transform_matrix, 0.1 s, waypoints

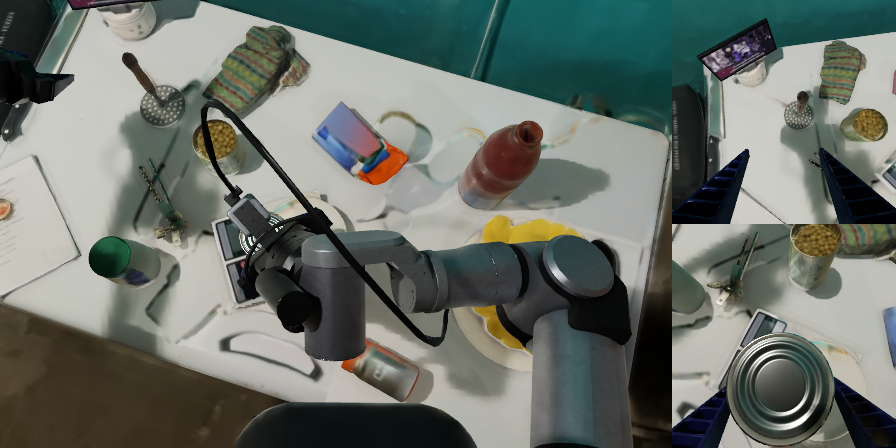R 344 86 115, 40 40 -83, 70 -71 0, 89. L 558 383 257, 55 -26 -79, -42 -91 0, 72. Camera 183 -14 910, 23 0 -97, 0 -100 0
right matrix: 0.590 0.702 0.399 0.344 0.578 -0.712 0.398 0.086 0.563 -0.004 -0.826 0.115; gripper: 0.089
left matrix: 0.717 -0.424 0.553 0.558 -0.337 -0.905 -0.259 0.383 0.611 -0.001 -0.792 0.257; gripper: 0.072

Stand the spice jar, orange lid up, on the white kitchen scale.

right matrix: 0.576 0.713 0.401 0.313 0.581 -0.701 0.412 0.060 0.575 -0.004 -0.818 0.152; gripper: 0.090
left matrix: 0.717 -0.424 0.553 0.558 -0.337 -0.906 -0.257 0.383 0.610 -0.002 -0.792 0.256
